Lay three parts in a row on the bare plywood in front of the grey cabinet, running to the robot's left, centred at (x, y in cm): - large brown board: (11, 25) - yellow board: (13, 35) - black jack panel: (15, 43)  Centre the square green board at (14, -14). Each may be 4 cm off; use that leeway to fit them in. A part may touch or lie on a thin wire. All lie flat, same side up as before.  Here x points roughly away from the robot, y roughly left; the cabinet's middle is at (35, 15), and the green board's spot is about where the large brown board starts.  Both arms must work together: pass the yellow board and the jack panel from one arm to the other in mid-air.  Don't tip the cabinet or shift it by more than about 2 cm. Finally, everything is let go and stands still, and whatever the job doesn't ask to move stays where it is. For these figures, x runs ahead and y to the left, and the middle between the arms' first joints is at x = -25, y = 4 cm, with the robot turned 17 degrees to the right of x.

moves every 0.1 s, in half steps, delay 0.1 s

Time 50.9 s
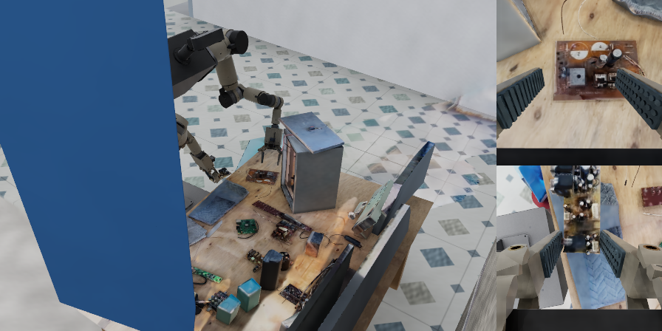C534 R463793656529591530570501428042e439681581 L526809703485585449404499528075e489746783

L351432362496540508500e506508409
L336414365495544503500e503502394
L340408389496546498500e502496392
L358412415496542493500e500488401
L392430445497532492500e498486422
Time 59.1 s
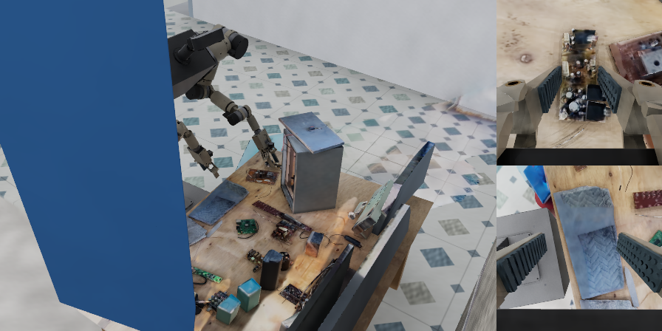C534 R461785654529591530570501429074e437682572 L537820725547584473450500414042e445740778

L500506500501500502514
Le510502515
L502498499499502498511e508500516
hold
L497490502
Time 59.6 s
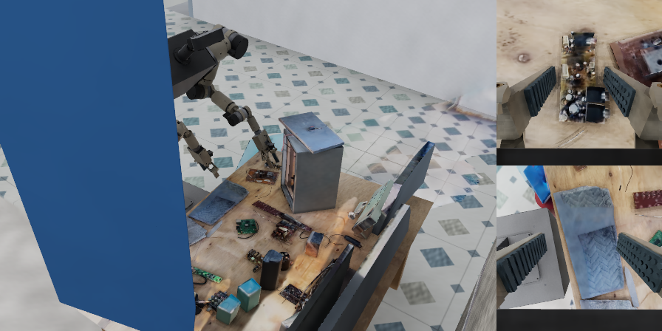C534 R461785654529591530570501429074e437682572 L537821725547584473449500414054e446740780

L493480504
L492478503500500500506
L494478502500500500506
L494478502500500500511e501496516
L494478502500500500509e501496519
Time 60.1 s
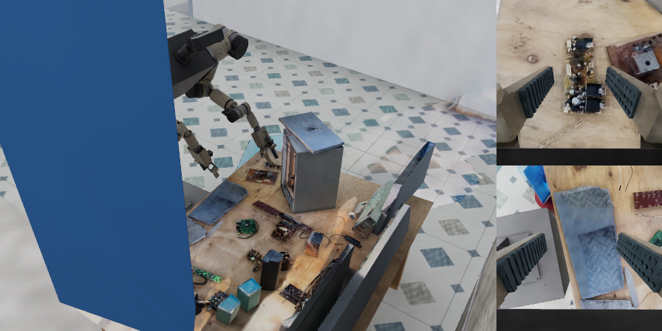C534 R461785654529591530570501429074e437682572 L536816726546584474450501414059e445739781

L494476502500500500515
L492478503498500501511
L496488501500502500507
hold
hold
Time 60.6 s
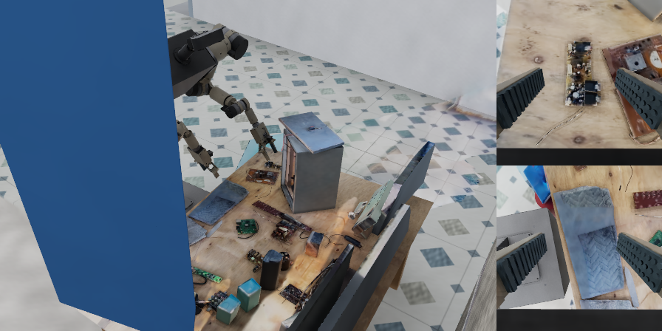C534 R461785654529591530570501429074e437682572 L534811727546585474450501414075e444738783

hold
R512504489502506499500e497504492
R548518460504524499500e491512477
R588534416506544498500e483522461
R615548367505560497500e475528445
R621560314505572497500e466534436
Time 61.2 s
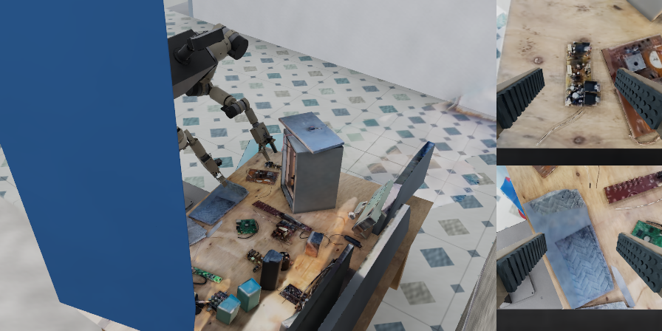C534 R476790639538589524550503413074e434685565 L534811727546585474449501414075e444738783

R610568266505578494500e456536428
R583572224501580494500e448536427
R545566199498578494500e443532430
R505556197494574492500e442528436
R472542212491566494500e443524444
